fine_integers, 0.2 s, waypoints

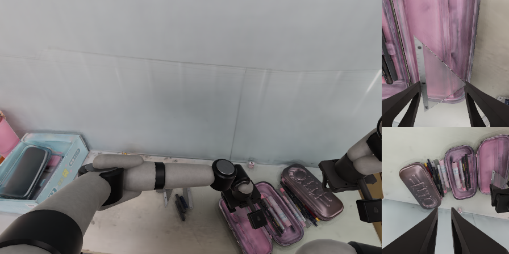R 306 -356 264, 14 1 -99, -12 99 -1, 17. L 348 -154 71, -1 -1 -100, -36 93 -1, 58. Camera -4 -13 792, 71 2 -70, 1 -100 -2
30602,-35649,26374,-1879,30000,-32,1743,34829,-15415,7108,5650,-30797,152,5759

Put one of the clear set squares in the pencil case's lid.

29818,-36904,29658,-1264,29728,55,1745,34314,-16788,5410,5902,-30864,48,5152
